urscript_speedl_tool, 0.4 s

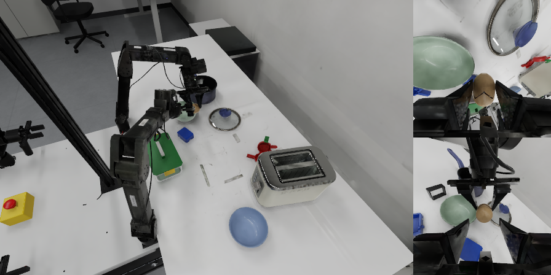R -90 653 702, 47 53 71, 88 -37 -30, 63. L -56 687 756, 20 86 -47, 88 -37 -30, 48. Camera 798, 0 78 63, 100 0 0

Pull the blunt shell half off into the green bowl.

speedl(in_tool([-0.009, -0.001, 0.052, -0.04, 0.04, 0.01]), a=5) # right
rq_move(70) # right
speedl(in_tool([0.000, 0.000, 0.000, 0.00, 0.00, 0.00]), a=5) # left
rq_move(242) # left
